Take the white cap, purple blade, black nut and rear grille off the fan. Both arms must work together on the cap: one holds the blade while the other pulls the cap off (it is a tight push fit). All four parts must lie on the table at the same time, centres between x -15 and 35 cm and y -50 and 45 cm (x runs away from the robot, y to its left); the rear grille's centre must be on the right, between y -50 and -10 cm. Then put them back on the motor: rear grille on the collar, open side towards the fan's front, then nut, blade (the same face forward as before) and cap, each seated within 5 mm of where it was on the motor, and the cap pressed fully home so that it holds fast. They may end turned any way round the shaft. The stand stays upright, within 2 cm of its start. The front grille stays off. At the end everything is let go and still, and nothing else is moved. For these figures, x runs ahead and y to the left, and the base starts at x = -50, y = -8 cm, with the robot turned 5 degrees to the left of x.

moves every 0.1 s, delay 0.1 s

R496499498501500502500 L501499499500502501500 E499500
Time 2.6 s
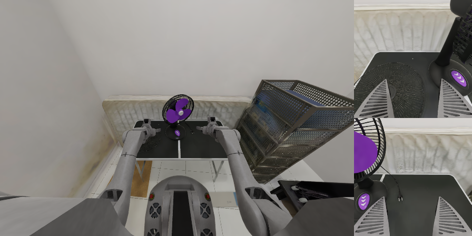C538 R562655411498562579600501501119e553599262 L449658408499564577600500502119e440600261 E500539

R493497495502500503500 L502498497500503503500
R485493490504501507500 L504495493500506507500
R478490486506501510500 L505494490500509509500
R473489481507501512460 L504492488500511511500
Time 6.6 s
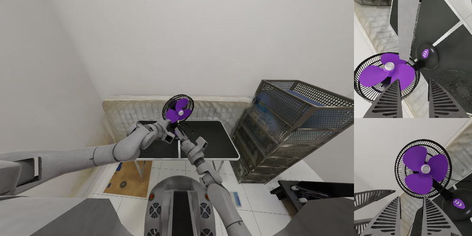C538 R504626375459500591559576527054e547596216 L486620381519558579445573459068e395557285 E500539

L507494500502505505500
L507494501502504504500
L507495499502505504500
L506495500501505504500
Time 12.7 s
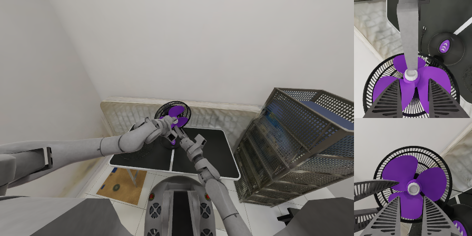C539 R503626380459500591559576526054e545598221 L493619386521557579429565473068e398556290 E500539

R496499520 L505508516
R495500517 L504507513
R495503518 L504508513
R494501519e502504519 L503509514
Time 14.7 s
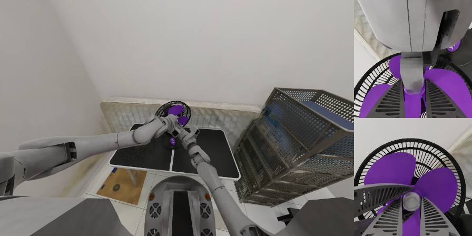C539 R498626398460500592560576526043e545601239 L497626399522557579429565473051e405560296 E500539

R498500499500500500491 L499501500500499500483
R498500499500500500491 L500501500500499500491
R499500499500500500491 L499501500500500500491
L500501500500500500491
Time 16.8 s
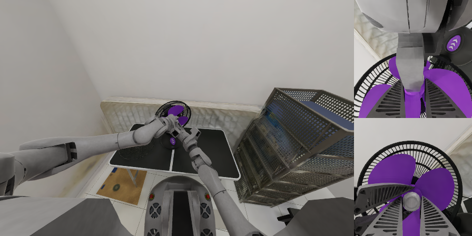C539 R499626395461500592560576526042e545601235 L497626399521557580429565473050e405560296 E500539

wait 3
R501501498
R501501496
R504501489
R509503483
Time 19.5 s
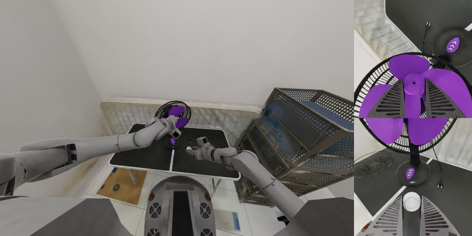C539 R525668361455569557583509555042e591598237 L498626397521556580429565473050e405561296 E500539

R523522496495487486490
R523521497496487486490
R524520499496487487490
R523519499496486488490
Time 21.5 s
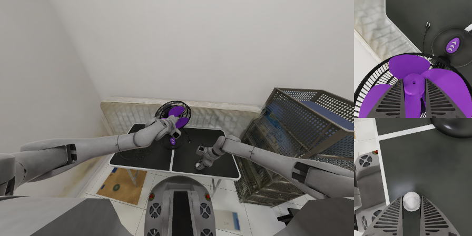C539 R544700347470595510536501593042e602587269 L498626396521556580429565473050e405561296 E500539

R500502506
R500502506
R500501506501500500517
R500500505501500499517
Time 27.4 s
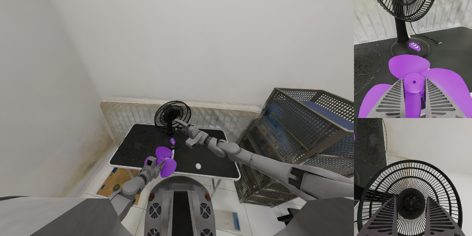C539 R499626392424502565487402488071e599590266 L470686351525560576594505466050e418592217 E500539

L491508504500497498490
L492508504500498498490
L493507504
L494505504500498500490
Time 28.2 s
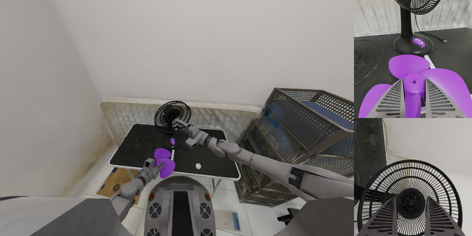C539 R499626392424502565487402488071e599590266 L467691351524559577595500470050e420593218 E500539

L496503503
L497501503500500500521
L497501503500500500521
L496500503500499501516
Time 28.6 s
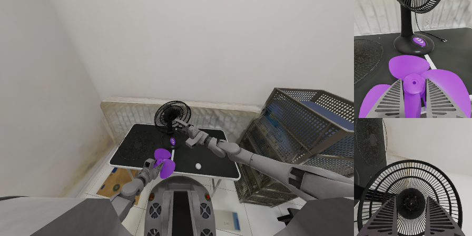C539 R499626392424502565487402488071e599590266 L467692352524559577595500470061e420593219 E500539

L495500502
L496500502
L497501501
L497501501
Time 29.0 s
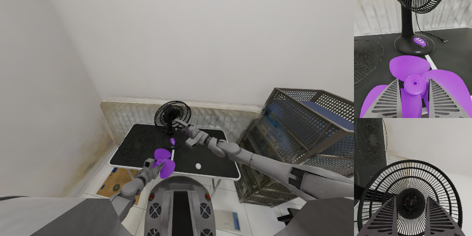C539 R499626392424502565487402488071e599590266 L467692352524559577595500470069e420594219 E500539

L498501501
hold
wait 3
R498500504 L499498497
R497500507 L499496495
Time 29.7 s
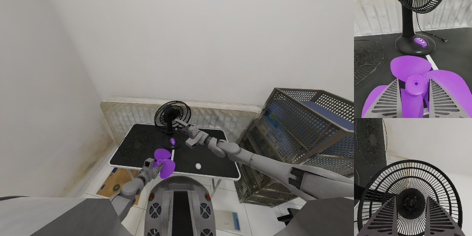C539 R499626392424502565487402488071e599590267 L466692352523559577596501471069e420593219 E500539

R494500514 L498490491
R490500519 L496487487
R487497524 L496485484
R486495525 L497486483
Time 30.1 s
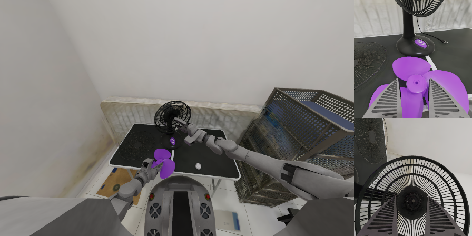C539 R498627398425503566486402488071e595591271 L465688349523559577596501471069e419592215 E500539

R490495516 L499492488
R491496513 L500496492
R491498513 L499496494
R492497512 L499496496
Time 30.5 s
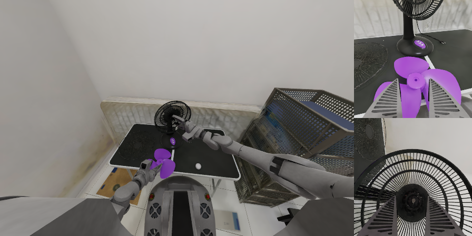C539 R495627405425503566486402488071e590591277 L464685346523559577596501471069e418589211 E500539

R493496510 L500498497
R493497509 L501499499
R494497506
R495498504
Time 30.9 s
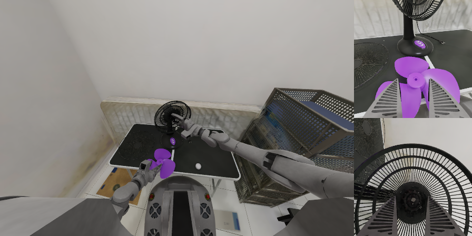C539 R493626409425502566487402488071e586590281 L463684345523560577596501471069e417588210 E500539

R496499503
R497499502500499500495
R497498500500499500495
R497499499500500500490
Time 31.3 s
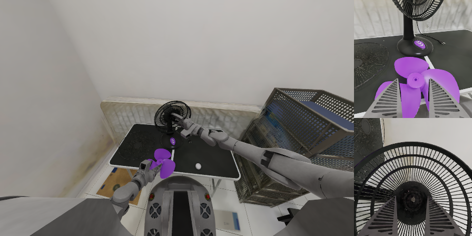C539 R492626411424502565487402488067e585590282 L464684345523559577596501471069e417588210 E500539

R498499499500500500490
R500500500500500500490
R501501500500500500490
R500500500500500500495
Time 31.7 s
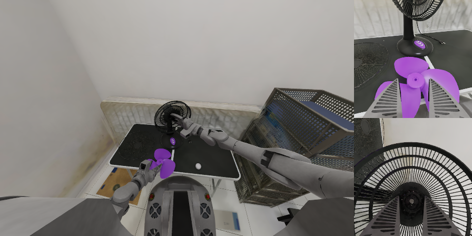C539 R491626410424502565486402488056e585590282 L464684345523559577596501471069e417588210 E500539

R500500500500500500490
R500500500500500500495
R500500500500500500495
R500500499500500500495
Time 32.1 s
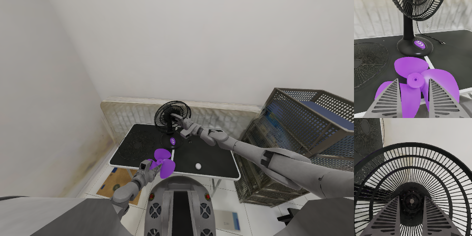C539 R491626410424502565486402488055e585590282 L464684345523559577596501471069e417588210 E500539

R501500499500500500505
R502500498
R502500497
R502501496
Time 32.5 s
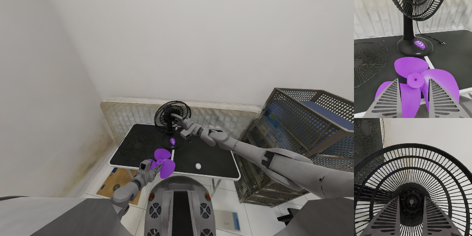C539 R492626410424502565486402488055e585590281 L464684345523559577596501471069e417588210 E500539

R503501496
R502501497
R502500498
R501500500
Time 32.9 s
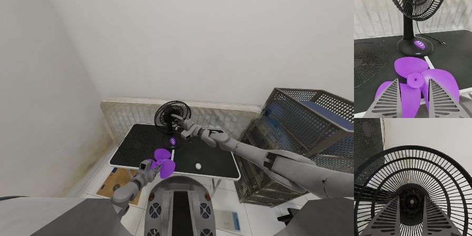C539 R492626408424502565486402488055e587590280 L464684345523559577596501471069e417588210 E500539

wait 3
R501500499
R502500498
R504501492
R507501486
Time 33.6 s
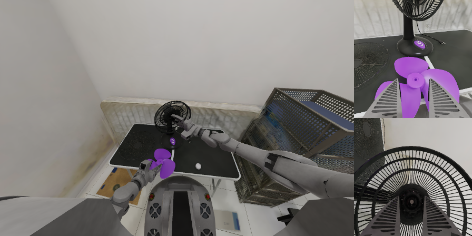C539 R493626407424502565486402488055e588590279 L464684345523559577596501471069e417588210 E500539

R511503476
R515505470
R517510466496500500500
R517513466493500501500
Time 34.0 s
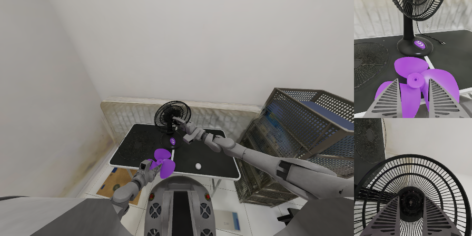C539 R497626398424502565487402488055e595591272 L464684345523559577596501471069e417588210 E500539

R511510477495499500500
R510515481491499500500
R510519479486499501500
R510525476482499501500
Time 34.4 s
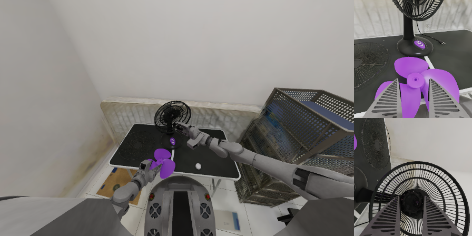C539 R502631389424509564487401499055e602589265 L464684345523559577596501471069e417588210 E500539

R510527478480499500500
R509526480480499500500
R508524481481500500500
R508524483481501500500
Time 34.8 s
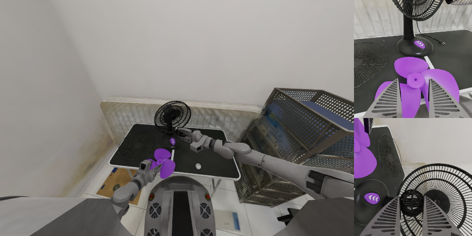C539 R506642381424526559488404526055e607586262 L464684345523559577596501471069e417588210 E500539

R507524483481502500500
R507524484481502500500
R507525486481503499500
R507524488481504499500
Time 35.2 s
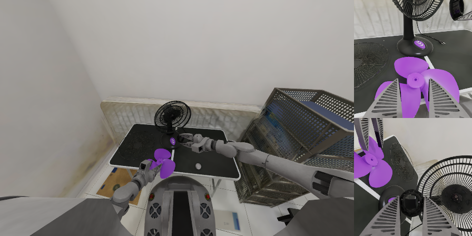C539 R509653375425542552488415552055e609585261 L464684345523559577596501471069e417588210 E500539

R507523490482505499500
R507523490482505498500
R506522491482505498500
R504520492483506498500
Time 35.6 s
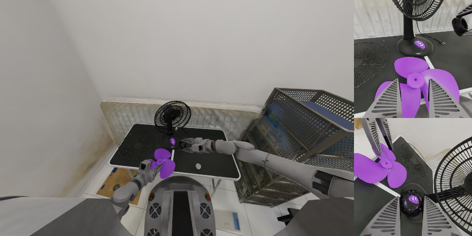C539 R512664369430557543491433573055e609585261 L464684345523559577596501471069e417588210 E500539

R504521493483507498500
R504521493483508497500
R504521494483508497500
R503521493483508497500
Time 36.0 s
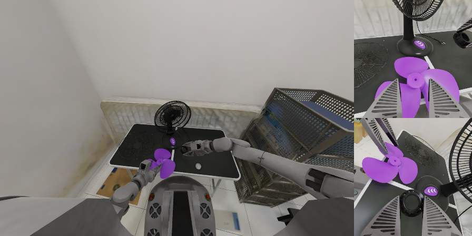C539 R515674365437570534496454589055e606586264 L464684345523559577596501471069e417588210 E500539

R504522493483508496500
R504523492484509495500
R503523491484510495500
R503524489484510495500
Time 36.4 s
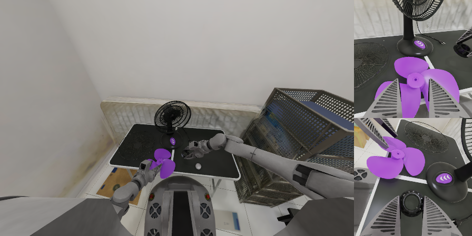C539 R518683361445580524506475597055e601588268 L464684345523559577596501471069e417588210 E500539

R503523490485509495500
R500513494491505497500
R499511496493504498500
R500514494493504498500
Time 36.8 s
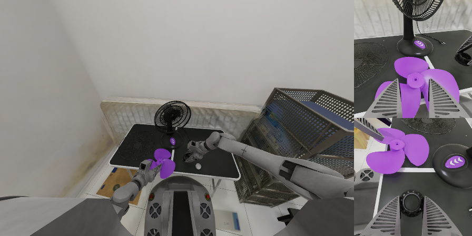C539 R520691358452587515515491598055e595590272 L464684345523559577596501471069e417588210 E500539

R500514495494504497500
R498508497496503498500
R498507498497501499500
R498507497
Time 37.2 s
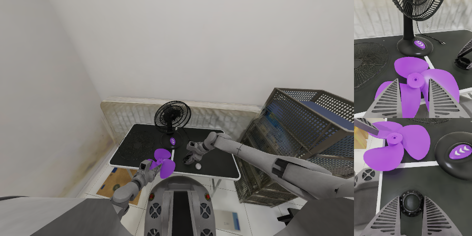C539 R521696357456589511520498598055e591591274 L464684345523559577596501471069e417588210 E500539

R498506498499501500500
R497505498
R498506498498501500500
R498505497
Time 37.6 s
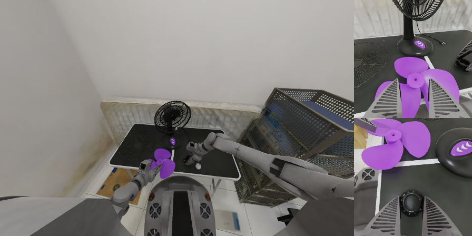C539 R521698356457589510522499598055e590591275 L464684345523559577596501471069e417588210 E500539

R497504498
R497505499
R497503499
R496501500501499500518
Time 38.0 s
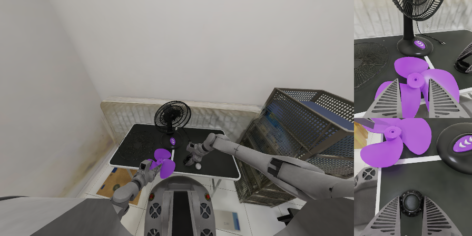C539 R522700356457590509522501597055e589592275 L464684345523559577596501471069e417588210 E500539

R497500500501499500518
R497500499500499500512
R498500500
R498500500
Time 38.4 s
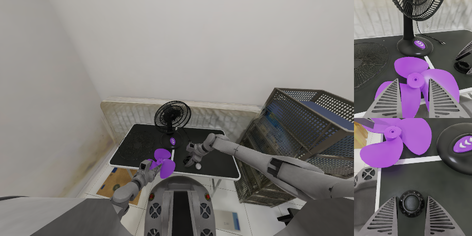C539 R521700356457590509522500598071e588592275 L464684345523559577596501471069e417588210 E500539

hold
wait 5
R500495500
R500489500501500501500
R501478504503499502500
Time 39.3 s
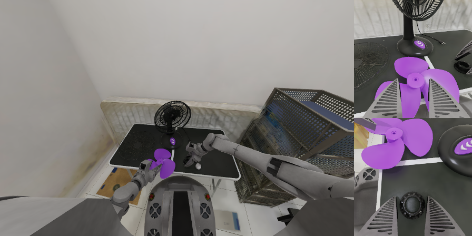C539 R520699356456589509521500598072e589592275 L464684345523559577596501471069e417588210 E500539

R502471506505498504500
R501463509509496506500
R501458511511494508500
R501457512513493509500
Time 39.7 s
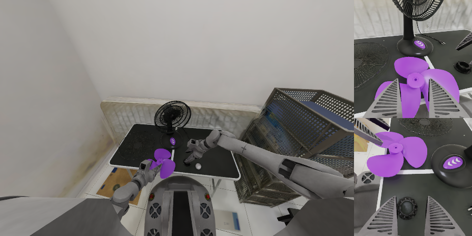C539 R519686359450585516516491598072e597589272 L464684345523559577596501471069e417588210 E500539

R502457513515493509500
R502457511516493508495
R502457511516493508495
R502457511516494508490
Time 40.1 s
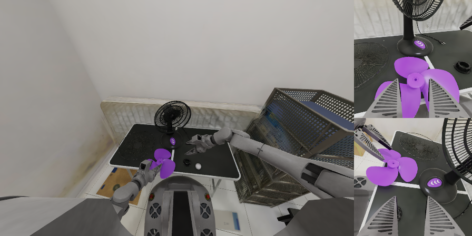C539 R519668366438574527508472596068e606585266 L464684345523559577596501471069e417588210 E500539

R502457511516495508490
R501457510516495508490
R500457511517495507490
R501457513518496506490
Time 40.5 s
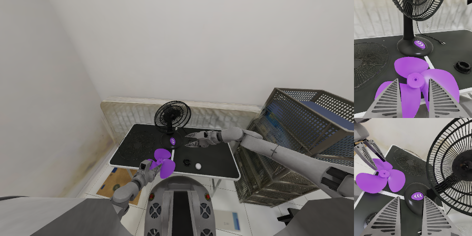C539 R518649371428558537505450587051e612582262 L464684345523559577596501471069e417588210 E500539

R501457514518496506490
R501457514517497506490
R501457516518498506490
R499457518518498506495
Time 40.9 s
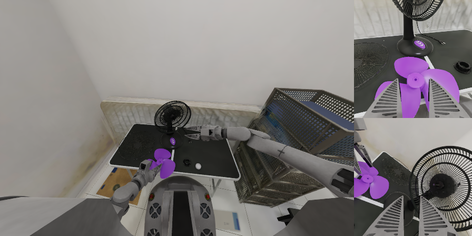C539 R517631377421541546506430572034e614581260 L464684345523559577596501471069e417588210 E500539

R498457519518498506500
R496455523519500506500
R495453525519500506500
R494453527519501505500
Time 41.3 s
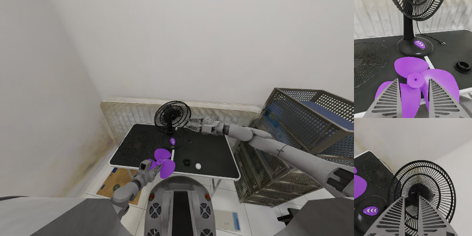C539 R516615384418522553510415552030e612582262 L464684345523560577596501471069e417588210 E500539

R493452530519502505500
R493458527517502505500
R494462525515501505500
R496472519511501504500
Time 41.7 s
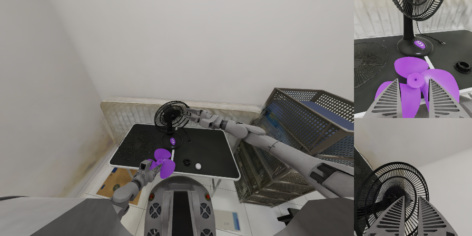C539 R513600394418504557515406529030e607585267 L464684345523560577596501471069e417588210 E500539

R497480514507501503500
R498490507503501501500
R500494503
R501497502
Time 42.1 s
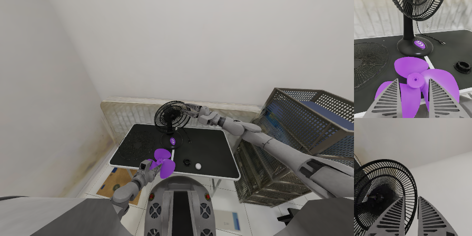C539 R512593398418497558518404521030e603586271 L464684345523560577596501471069e417588210 E500539

R502499502
R502499502
R503499502
R502499501
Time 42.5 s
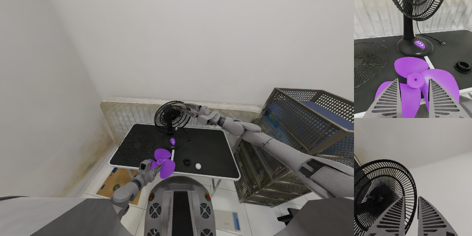C539 R512593399418497558518404521030e603586271 L464684345523560577596501471069e417588210 E500539

R502499501
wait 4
R498499502
R496499504498500500500
R491498509497500499500
R487495512497500499500
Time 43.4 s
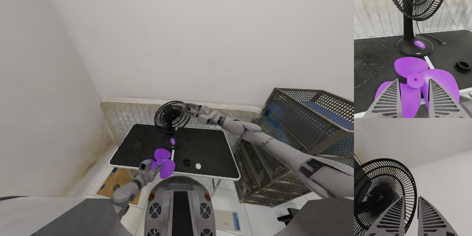C539 R512593400419499559518404523030e603586271 L464684345523560577596501471069e417588210 E500539

R484495512497500499500
R484496511497500499500
R486496509
R487497507499499500500
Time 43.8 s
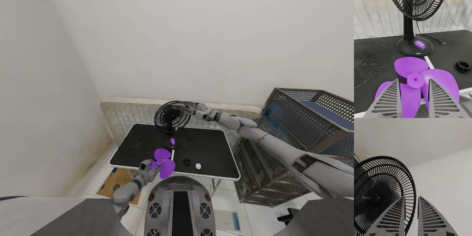C539 R507592405419503559516405527030e600586275 L464684345523560577596501471069e417588210 E500539

R489499506
R492499505499500499500
R493500504
R493499502
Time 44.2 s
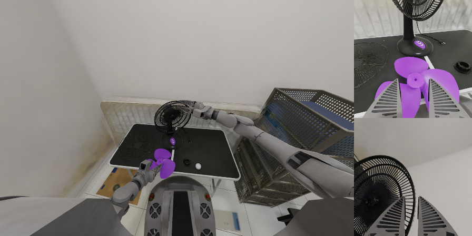C539 R505592407419504559516405528030e598586277 L464684345523560577596501471069e417588210 E500539

R494500501500499500470
R496501500500499500470
R497501499500499500489
R496500498
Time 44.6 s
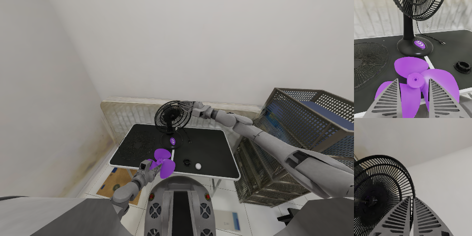C539 R504592408419504559516405528004e598586278 L464684345523560577596501471069e417588210 E500539

R496500498
R496500499
R498499499
hold
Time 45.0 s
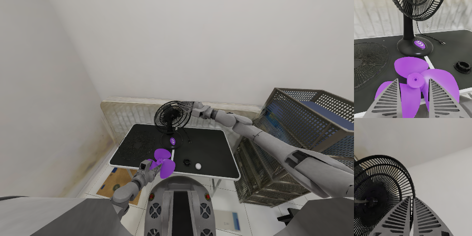C539 R503592407419504559516405528004e598586278 L464684345523560577596501471069e417588210 E500539

R500500498
R500500497
R501500497
R502501497
R503501497
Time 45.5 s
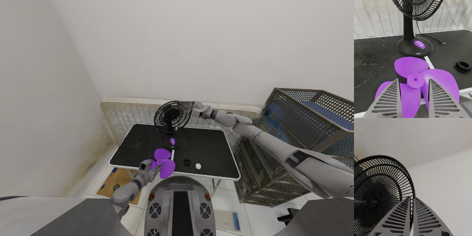C539 R503592406419504558515405528004e598586278 L464684345523560577596501471069e417588210 E500539

R504500498
R504500499
R503500500
R503500501
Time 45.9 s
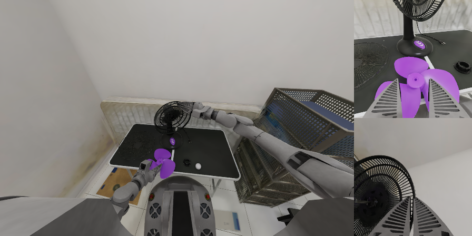C539 R503592405419504558515405528004e599586277 L464684345523560577596501471069e417588210 E500539

R502500501
R502500501
R502500501
R502499501
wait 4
R501500499
R501501497
